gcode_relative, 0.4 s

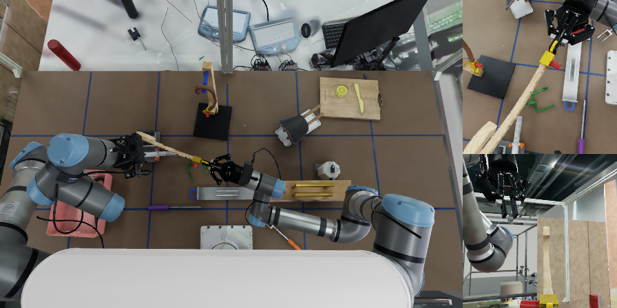R 362 72 410, 33 93 14, 94 -33 0, 7. L 347 269 564, 14 -25 -96, -98 -17 -10, 22. Camera 146 -32 1460, 23 0 -97, -1 -100 0

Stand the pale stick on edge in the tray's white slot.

T1 G91 G1 X-10.7 Y4.4 Z2.3 A-0.1 B0.1 C6.0 S0.0
T2 G91 G1 X24.8 Y-0.5 Z-8.1 A5.4 B3.1 C-9.8 S40.5
